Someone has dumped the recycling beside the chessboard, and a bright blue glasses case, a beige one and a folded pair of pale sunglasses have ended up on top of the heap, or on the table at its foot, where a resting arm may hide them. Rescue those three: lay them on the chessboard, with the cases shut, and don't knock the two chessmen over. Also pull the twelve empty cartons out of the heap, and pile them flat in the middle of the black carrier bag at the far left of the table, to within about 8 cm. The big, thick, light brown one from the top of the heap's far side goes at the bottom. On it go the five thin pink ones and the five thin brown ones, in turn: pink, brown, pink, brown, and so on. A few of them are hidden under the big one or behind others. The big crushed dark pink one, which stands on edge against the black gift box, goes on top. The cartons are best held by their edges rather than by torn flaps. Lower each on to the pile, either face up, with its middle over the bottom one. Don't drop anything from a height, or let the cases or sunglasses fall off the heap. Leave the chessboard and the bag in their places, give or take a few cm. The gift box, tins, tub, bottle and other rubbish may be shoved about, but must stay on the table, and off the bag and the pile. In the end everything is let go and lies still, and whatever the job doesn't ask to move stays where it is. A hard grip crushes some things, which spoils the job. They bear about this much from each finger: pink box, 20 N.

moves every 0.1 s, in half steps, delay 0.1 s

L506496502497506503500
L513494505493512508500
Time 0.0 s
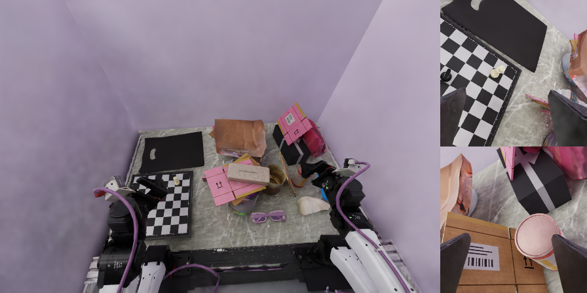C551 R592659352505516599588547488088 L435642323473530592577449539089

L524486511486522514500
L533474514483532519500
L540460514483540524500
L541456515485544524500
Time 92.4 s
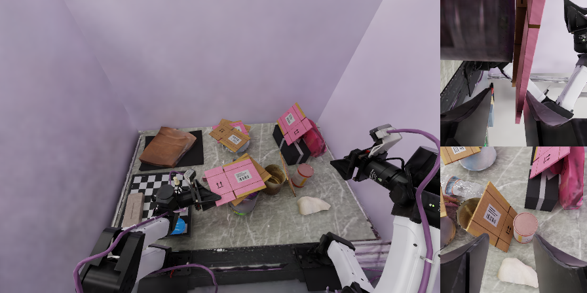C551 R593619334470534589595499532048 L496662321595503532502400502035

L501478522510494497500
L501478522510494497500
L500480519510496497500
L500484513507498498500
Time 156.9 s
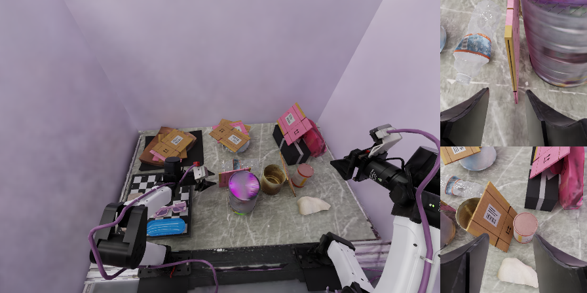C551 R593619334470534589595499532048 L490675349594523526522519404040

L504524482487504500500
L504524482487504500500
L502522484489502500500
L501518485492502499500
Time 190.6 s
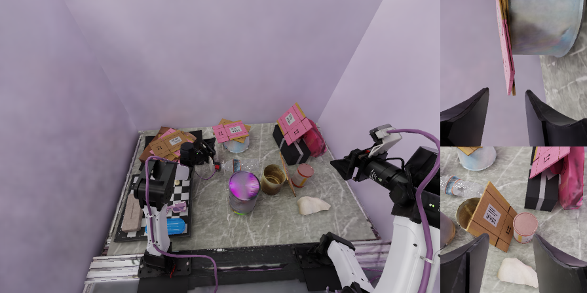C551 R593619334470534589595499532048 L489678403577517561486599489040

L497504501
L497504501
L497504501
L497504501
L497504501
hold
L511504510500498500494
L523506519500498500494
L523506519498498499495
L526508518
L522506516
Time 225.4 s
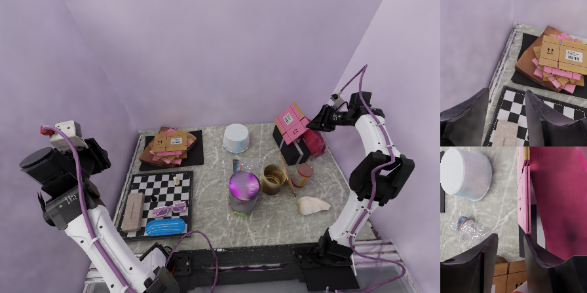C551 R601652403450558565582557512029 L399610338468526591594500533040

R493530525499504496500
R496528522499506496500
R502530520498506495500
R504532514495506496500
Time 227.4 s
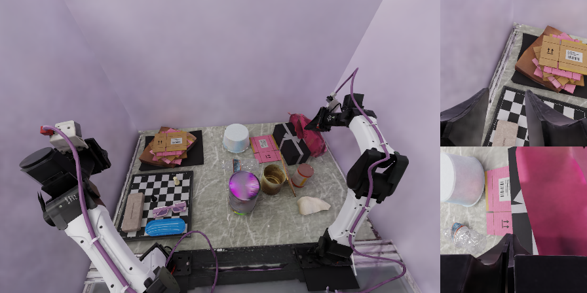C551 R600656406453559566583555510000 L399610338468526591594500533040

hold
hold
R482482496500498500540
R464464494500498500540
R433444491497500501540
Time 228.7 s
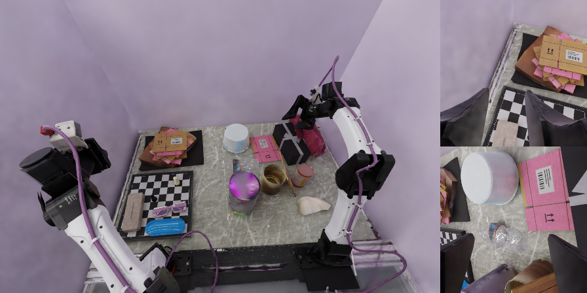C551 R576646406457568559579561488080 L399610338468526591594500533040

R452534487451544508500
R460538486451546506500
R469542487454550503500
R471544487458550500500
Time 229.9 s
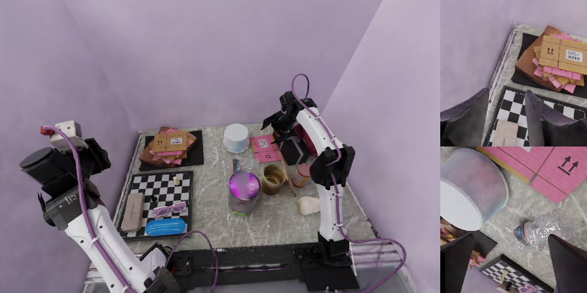C551 R555669402485593532547536419080 L399610338468526591594500533040

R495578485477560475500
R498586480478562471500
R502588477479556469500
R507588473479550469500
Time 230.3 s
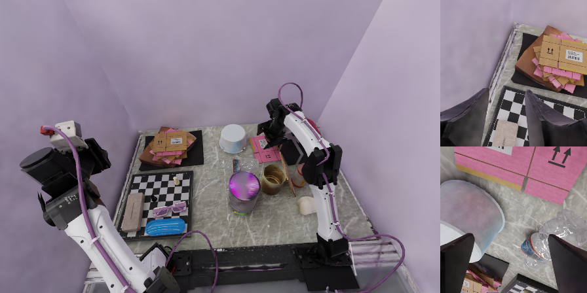C551 R550679401500596526528525407080 L399610338468526591594500533040

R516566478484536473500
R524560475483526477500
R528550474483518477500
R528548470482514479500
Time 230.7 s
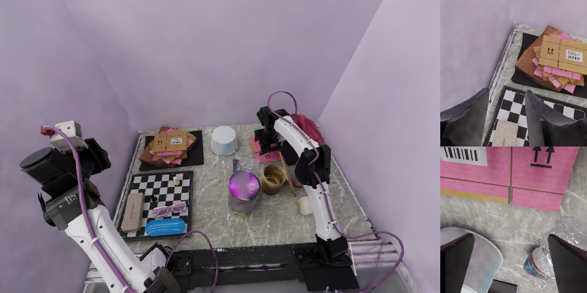C551 R549687399509597521517519403080 L399610338468526591594500533040

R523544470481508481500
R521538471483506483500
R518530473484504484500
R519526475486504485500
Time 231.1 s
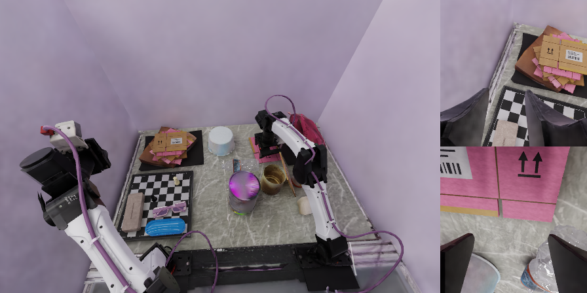C551 R549693397512598514515512402080 L399610338468526591594500533040

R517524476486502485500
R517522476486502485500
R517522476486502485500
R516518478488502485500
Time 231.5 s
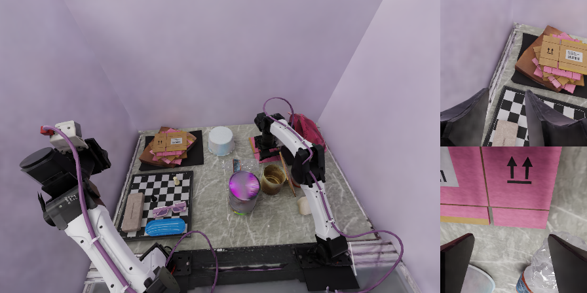C551 R550698396514599510515508401080 L399610338468526591594500533040

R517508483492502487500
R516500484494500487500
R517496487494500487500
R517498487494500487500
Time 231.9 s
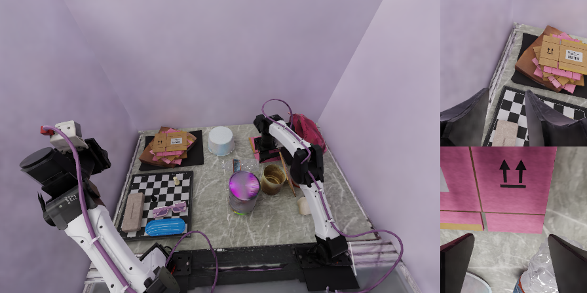C551 R550699395514599508515506401080 L399610338468526591594500533040

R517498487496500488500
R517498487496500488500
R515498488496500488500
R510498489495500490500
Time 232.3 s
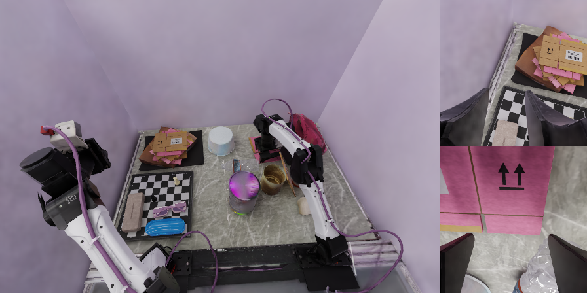C551 R551699394518598507515504401080 L399610338468526591594500533040

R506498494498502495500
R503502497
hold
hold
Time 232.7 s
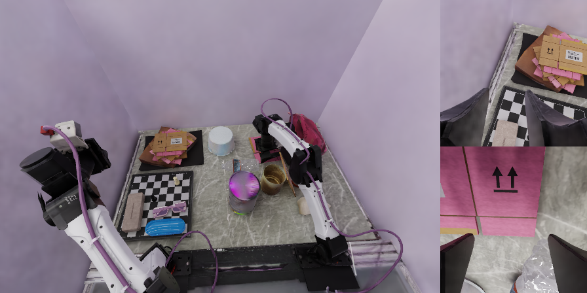C551 R552698393520598506515503401080 L399610338468526591594500533040

hold
R500510500
R500518500
R500518500
R498518506
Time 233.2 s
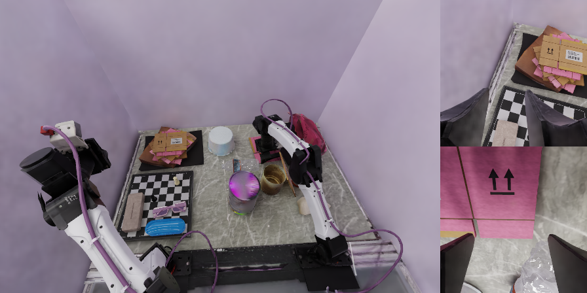C551 R552700392521598504515501401080 L399610338468526591594500533040

R496516511
R496512511
R496516511
R496518511
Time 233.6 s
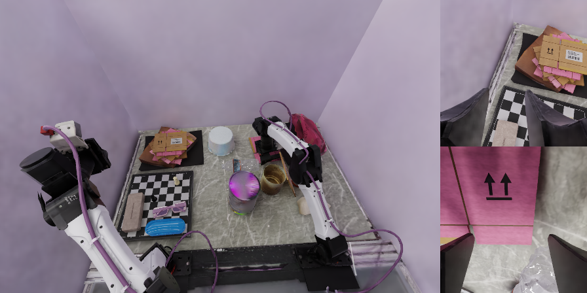C551 R552702392521598504515501401080 L399610338468526591594500533040

R497516509
R497512508
R497508508
R497504509
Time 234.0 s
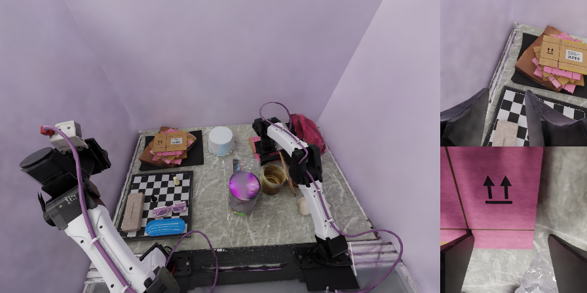C551 R552703392521598504515501401080 L399610338468526591594500533040

R497504509
R497504508
R498504506
R499502504
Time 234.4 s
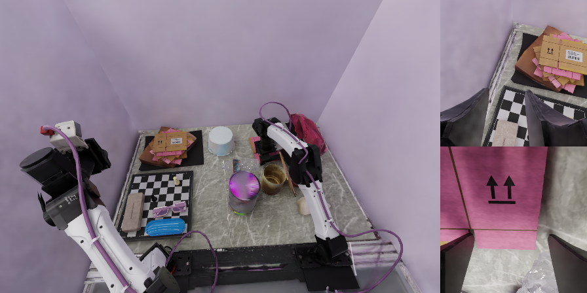C551 R552704393521598505515502401080 L399610338468526591594500533040

R499498504
hold
R499500502
R500504500
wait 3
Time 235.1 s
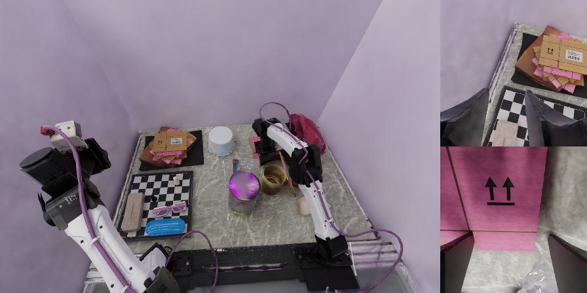C551 R552704393521598505515502401080 L399610338468526591594500533040

hold
hold
hold
hold
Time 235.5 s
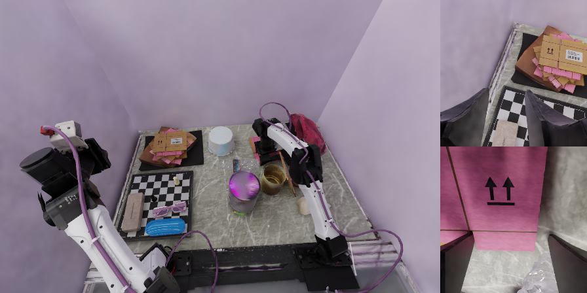C551 R552704393521598506515503401080 L399610338468526591594500533040

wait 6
R497502501500500500495
R498504499500500500495
R498504499500500500495
R499502502500500500492
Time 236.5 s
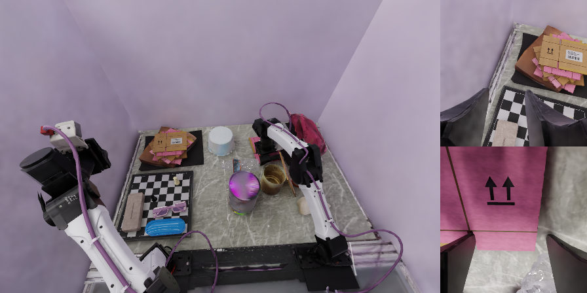C551 R552704393521598505515502401076 L399610338468526591594500533040

R499502504500500500495
R499502504500500500492
R499502504500500500492
R501502504500500500495
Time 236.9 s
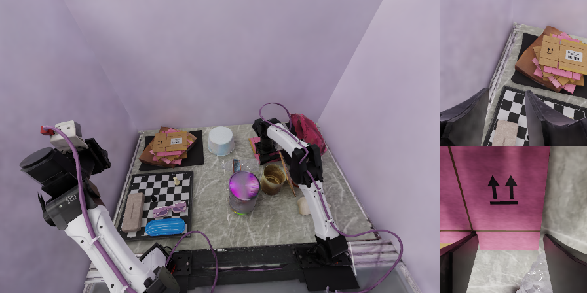C551 R552704393520598505515502401067 L399610338468526591594500533040

R501502504500500500492
R501502504500500500492
R499500504502500501495
R499500504502500501506
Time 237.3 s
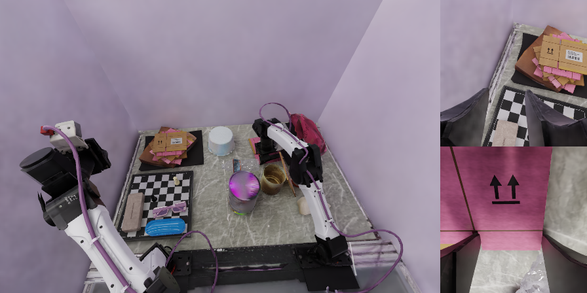C551 R552704393520598505515502401066 L399610338468526591594500533040

hold
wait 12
R499502504500500500490
hold
hold
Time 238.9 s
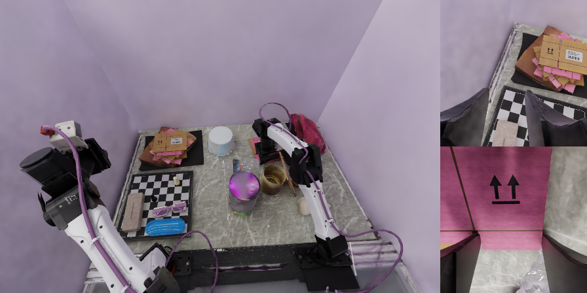C551 R552704393520598505515502401065 L399610338468526591594500533040

hold
hold
R497488508503500499490
R497476509504500499490
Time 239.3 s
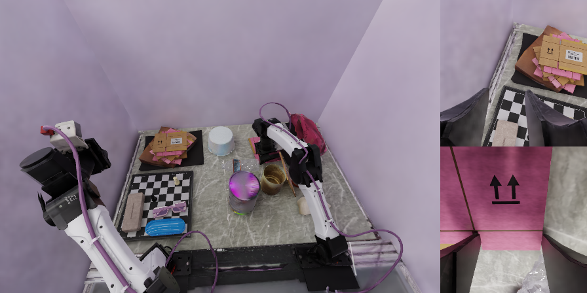C551 R551704394520598506515503401065 L399610338468526591594500533040

R497464509506500500490
R499452504506500500490
R499432502511500500490
R499414504516500502490
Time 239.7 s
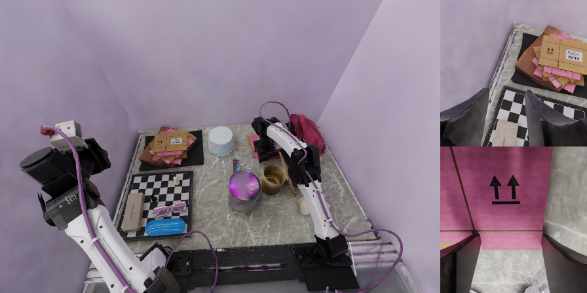C551 R550703397518598510515507401065 L399610338468526591594500533040

R499390504523498506490
R495362507533498509490
R494338504540496512490
R495358502535496510490
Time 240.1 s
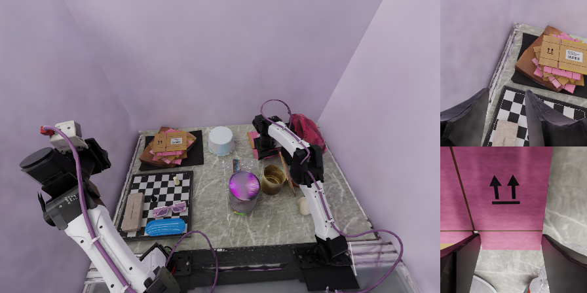C551 R549695399515597519515517403065 L399610338468526591594500533040

R495364502535494510490
R497406497524494504490
R496414488521486501490 L513506507505504493500
R493404485523476500490 L528514512508508488500
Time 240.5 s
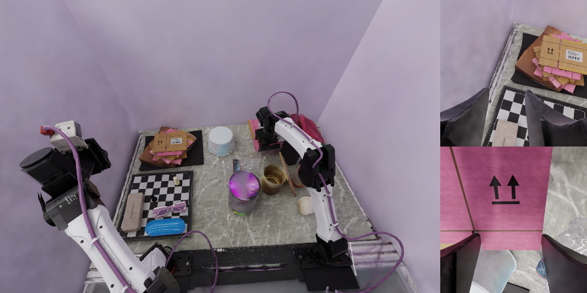C551 R548685402510594532514531406065 L399610338468526591594500533040

R488402479521462495490 L551528522514518479500
R484402473520452490490 L572530530518524473500
R485418476516458491490 L563510526518522479500
R484436469511456487490 L566506530521524476500
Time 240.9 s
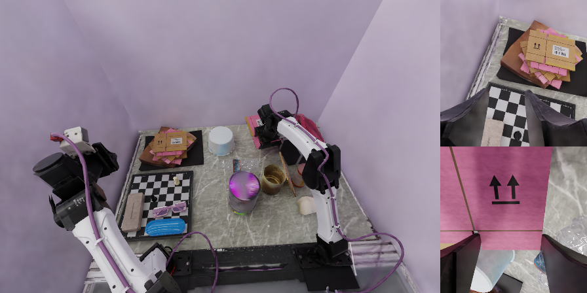C551 R547678402506591541529538412065 L406618341479526594596488525040

R485444465507452486490 L569506533523524472500
R489446464507460487490 L560510528517520476500
R487442464507456487490 L572512530516524472500
R484438462509452486490 L572508532519526471500
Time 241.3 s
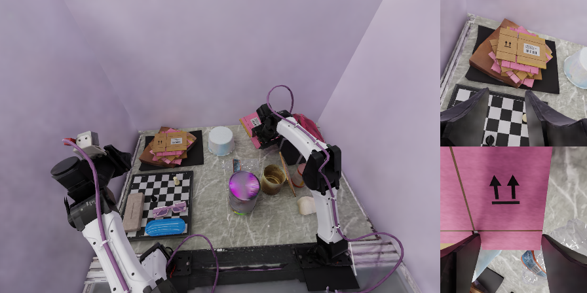C551 R545678401505590542545536418065 L414622345490522597595474515040

R485436465508458490490 L561506526517522476500
R483432464510454489490 L569512527514526471500
R481432464510450489490 L572508530515528469500
R486432467510458491490 L562504524513524475500
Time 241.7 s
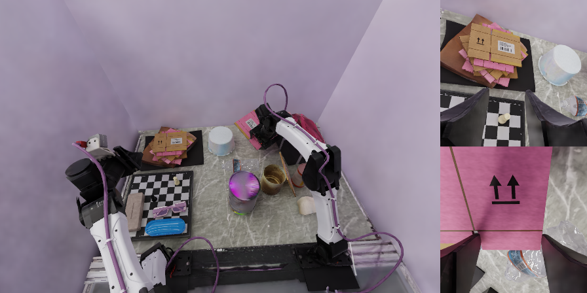C551 R543677400503590544562533428065 L423627349504518598592461503040

R483432464510454491490 L567512526510526472500
R481432464510450489490 L570510529511526470500
R484432467510458491490 L559510525509522474500
R482428466510454491490 L566520530506528470500
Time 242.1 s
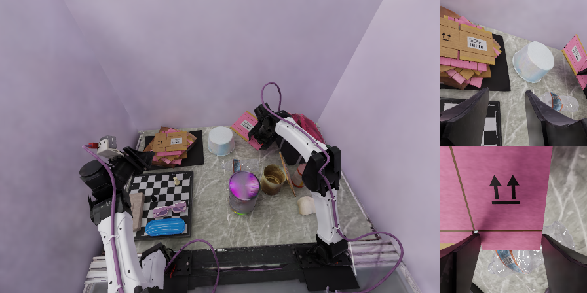C551 R542677398500590544576529441065 L433631353519514597585448491040

R482424466512450489490 L566518530505528468500
R485422469511458493490 L555510526505524474500
R481418470513454492490 L567518526502528471500
R479414469513450492490 L569516527504528472500
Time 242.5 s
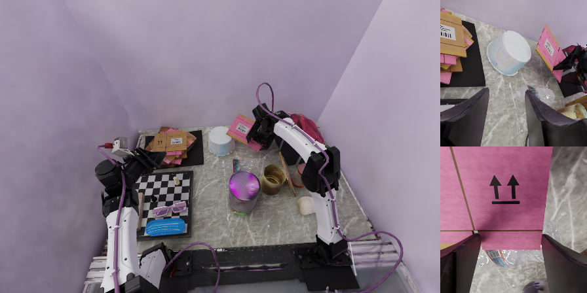C551 R540677396497590544586525455065 L441636356532511594576437482040

R482414472513458494490 L560510523504524476500
R481412470513454494490 L568518524499528472500
R482416466512450491490 L567516526499530472500
R487424466509458493490 L556508522502524477500
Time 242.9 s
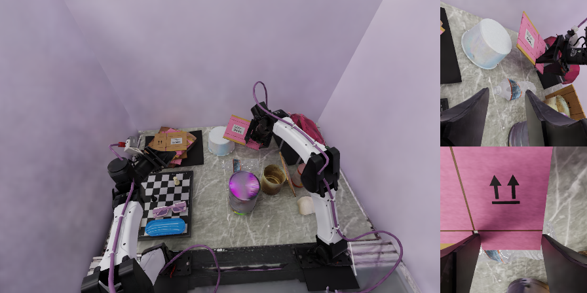C551 R538674396493589546594522473065 L449640361544507589564428474040

R484426462510454491490 L565520521497528473500
R482426460510450489490 L569518522497530473500
R487430464508458490490 L557510518499526478500
R486428463508454490490 L567520520493530476500
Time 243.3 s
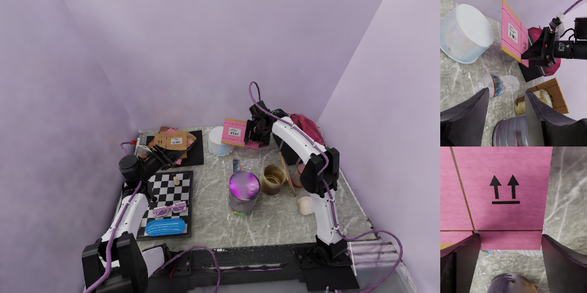C551 R536672394489589545598517491065 L458646365557505582550419470040

R486428463508450490490 L569518520494530475500
R487438464507458492490 L558508516497526480500
R486446461504454489490 L565514519493530476500
R485448459505452487490 L565506521495530477500
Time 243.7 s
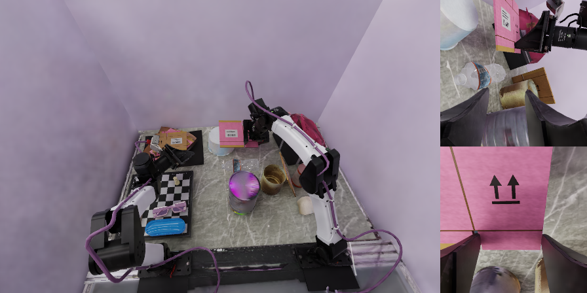C551 R534669393485588546599512508065 L467653367568504574537412471040

R487448464504458489490 L556496522498526480500
R487456464503458491490 L558494523498526482500
R489464464501460490490 L552484521501524485500
R491466465500462489490 L549482524503524486500
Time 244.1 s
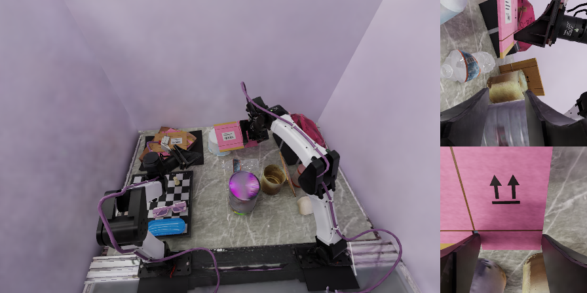C551 R533666392482587545597507525065 L474658370576502565525407473040

R489466466501466492490 L546488520500522487500
R488466468500470494490 L539492516498518489500
R491470465500474494490 L531488513499514491500
R494468468499476496490 L527484514501512492500
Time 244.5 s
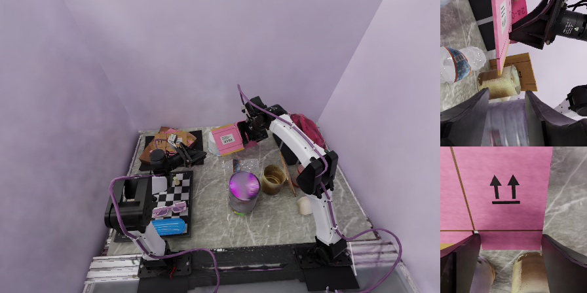C551 R532665391480588544593503536065 L480660372581500558517405475040

R494468470499478496490 L527486514502512494500
R494466470499480497490 L525490513502510494500
R493466472499480497490 L525492513500510494500
R494470470499482497490 L523492512500510494500
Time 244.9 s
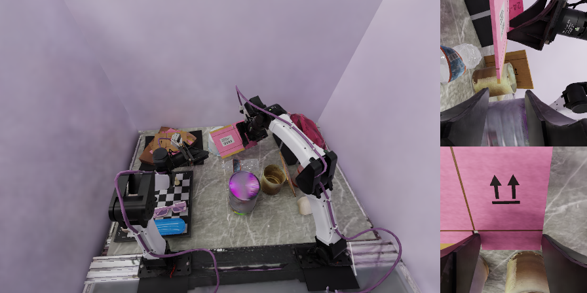C551 R531664390480588543591500542065 L482660373584498554514404476040

R494470470499484497490 L519488513501508496500
R494472470498488499490 L513484511503506497500
R495472471498490499490 L512482508504504499500
R495472473499492502490 L510484508
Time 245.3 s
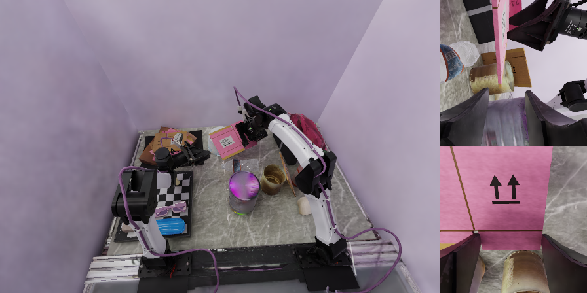C551 R531664390480588542589499545065 L483661373585498552511403477040

R497470473499492502490 L510486508
R495470477499492502490 L510484508
R498470480 L510488508
R502470488 L505494504
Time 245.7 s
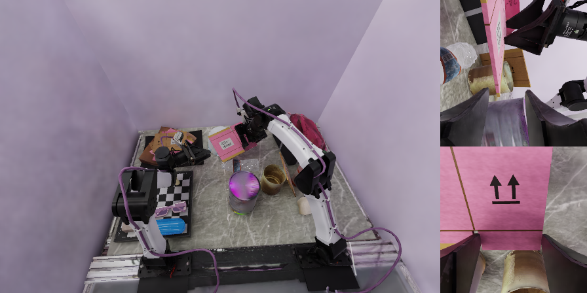C551 R530664387479590539588500548065 L484659374586496551511404475040

R502474494
R503478499 L499504502
R502486501 L499504502
R501496503 L499504502
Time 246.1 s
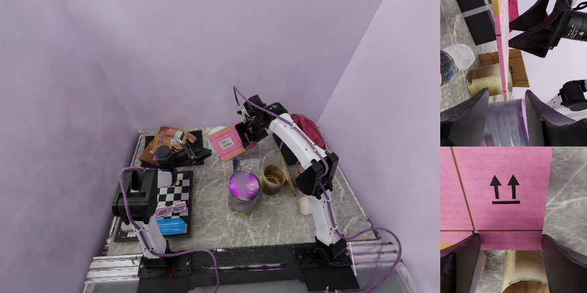C551 R531661386478589540587500549065 L485659374586496551511404474040

L499504502
R501502504
R501502503
R501502503
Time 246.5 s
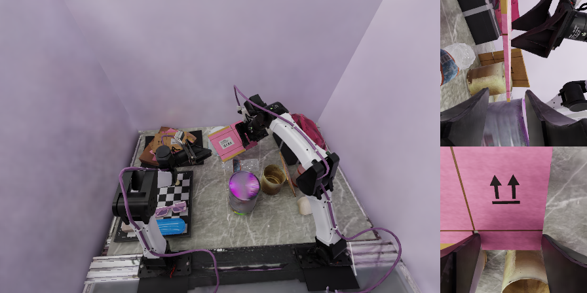C551 R531660386478589541587500549065 L485659374586497551511404475040

R501502503
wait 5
L512498508
L524498517
L534498525
L539500529
L524500523
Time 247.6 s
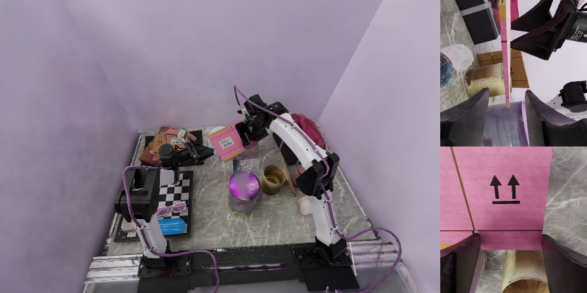C551 R530660387477588541587500549065 L489659376587497549510404475040

L517500523501492498500
L515500522501492498500
L517498523501494498500
L515494518
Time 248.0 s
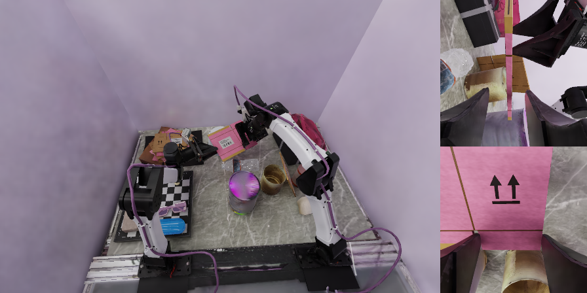C551 R530660387477588541587500549065 L492660379587497550510404476040

L512492515
L510494514
L512496515
L516498514
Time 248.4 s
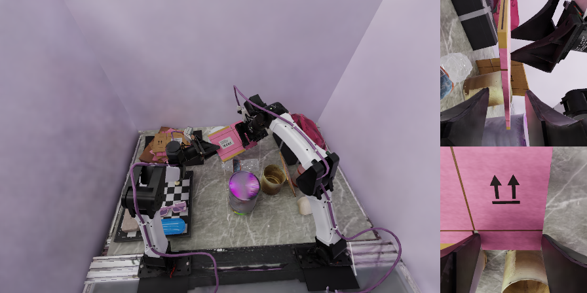C551 R530661387478589541587500549065 L494659380587496549510404475040

L514498514
L509498512
L502498511
L499498508
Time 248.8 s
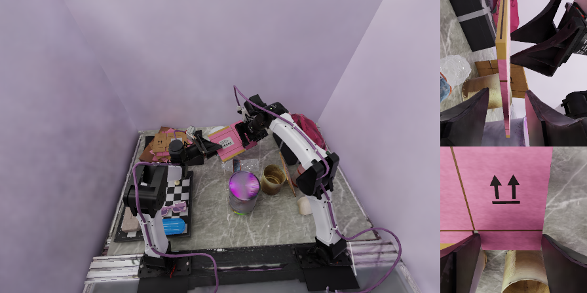C551 R530661387478589541587500549065 L497659381587496549510404475040

L499498508
L497498508
L500498506
L500498506
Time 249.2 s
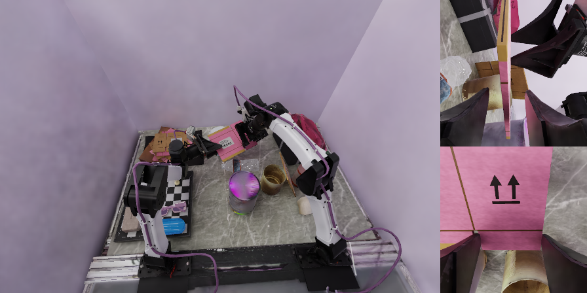C551 R530661387478589541587500549065 L496659381586496550510404475040

L499498504
hold
hold
L500500500500500500460
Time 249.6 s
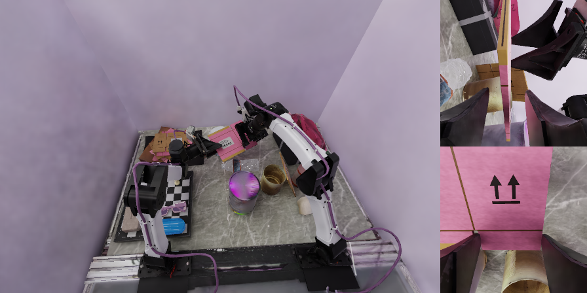C551 R530661387478589541587500549065 L496659382586496551510404475040

L501500498500500500460
L501500498500500500474
hold
hold
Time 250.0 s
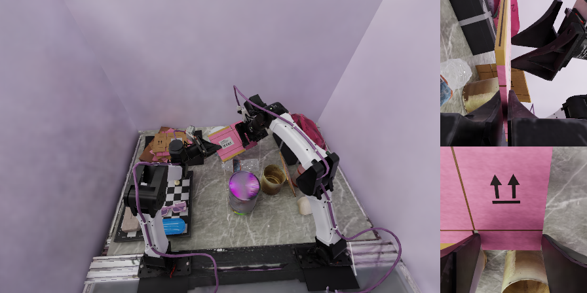C551 R530661387478589541587500549065 L496659382586496551510404475005

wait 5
R500500500500500500514
R500500500500500500506
hold
R496502499
